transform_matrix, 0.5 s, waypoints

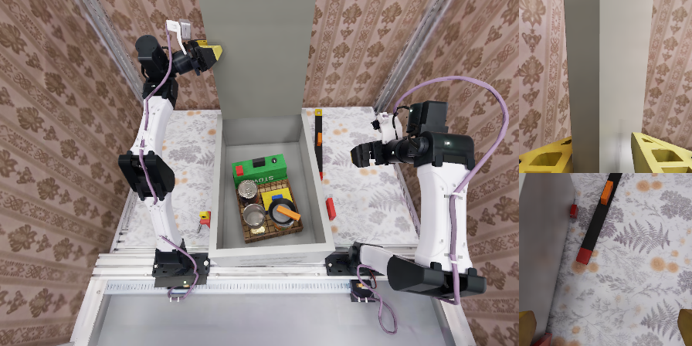R 270 -310 303, 56 14 -82, 23 -97 -1, 93. L 541 145 466, 40 -90 14, -91 -37 20, 30. Camera -108 3 845, 50 3 -87, 0 -100 -3
right matrix: 0.799 0.227 0.556 0.270 0.183 -0.974 0.135 -0.310 0.573 -0.007 -0.820 0.303; gripper: 0.093
left matrix: 0.130 -0.906 0.403 0.541 0.204 -0.374 -0.905 0.145 0.970 0.200 0.136 0.466; gripper: 0.030

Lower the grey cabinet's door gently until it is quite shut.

right matrix: 0.799 0.227 0.557 0.270 0.183 -0.974 0.135 -0.310 0.573 -0.006 -0.820 0.303
left matrix: 0.147 -0.897 0.417 0.546 0.203 -0.386 -0.900 0.145 0.968 0.217 0.125 0.459
